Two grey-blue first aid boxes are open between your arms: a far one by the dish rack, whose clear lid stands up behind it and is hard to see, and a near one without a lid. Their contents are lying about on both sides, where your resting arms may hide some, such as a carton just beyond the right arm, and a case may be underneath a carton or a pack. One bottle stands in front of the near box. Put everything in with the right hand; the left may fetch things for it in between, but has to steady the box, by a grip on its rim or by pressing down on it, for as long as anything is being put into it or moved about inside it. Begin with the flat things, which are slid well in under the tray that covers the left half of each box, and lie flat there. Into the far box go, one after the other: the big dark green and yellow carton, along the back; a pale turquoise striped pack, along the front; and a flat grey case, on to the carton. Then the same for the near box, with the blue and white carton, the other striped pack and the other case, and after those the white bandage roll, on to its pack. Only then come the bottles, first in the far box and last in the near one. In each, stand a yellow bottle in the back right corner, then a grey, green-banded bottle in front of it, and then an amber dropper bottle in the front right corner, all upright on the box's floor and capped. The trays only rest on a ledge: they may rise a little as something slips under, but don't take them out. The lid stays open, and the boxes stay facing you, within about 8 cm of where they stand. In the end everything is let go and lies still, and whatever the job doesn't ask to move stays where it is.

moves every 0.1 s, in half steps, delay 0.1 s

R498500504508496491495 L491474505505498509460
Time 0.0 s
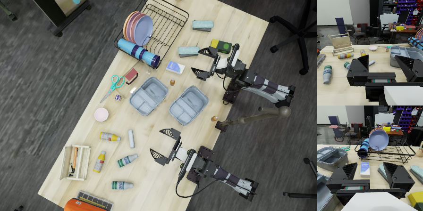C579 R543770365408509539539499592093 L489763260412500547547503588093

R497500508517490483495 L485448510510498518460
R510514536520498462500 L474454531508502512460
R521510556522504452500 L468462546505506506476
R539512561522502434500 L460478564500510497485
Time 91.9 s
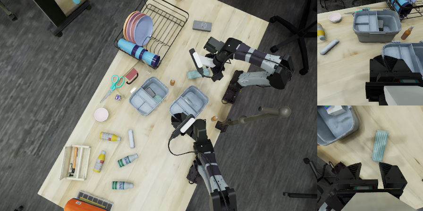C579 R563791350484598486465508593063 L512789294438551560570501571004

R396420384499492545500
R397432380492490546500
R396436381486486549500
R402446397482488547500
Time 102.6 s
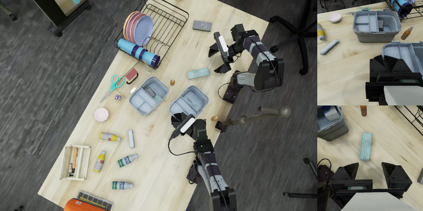C579 R569793367441579482469498595083 L512789294438551560570501571004

R491504471488496510500
R492504470487496509500
R492504470487498509500
R492504470487498509500
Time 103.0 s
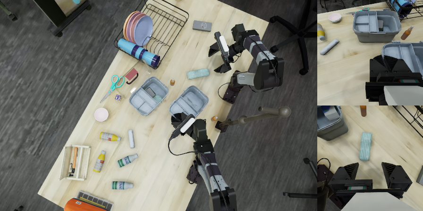C579 R569793367440578482468498595083 L512789294438551560570501571004

R494502474490500506500
R496498483491500505500
R498498489494500502500
R499498493
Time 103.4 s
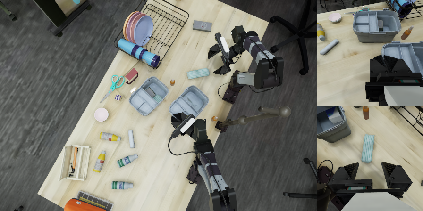C579 R568793365438575479468500595083 L512789294438551560570501571004

R500500494
hold
hold
hold
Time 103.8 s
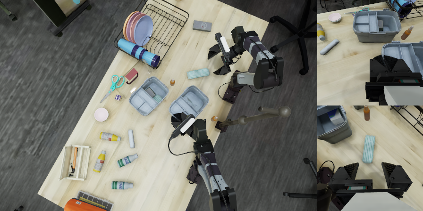C579 R568793364437575478468501595083 L512789294438551560570501571004

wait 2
R494512508502510499500
R486522517504520499500
R479540518506526500500
R472548519510530502500
R474554512511522504500
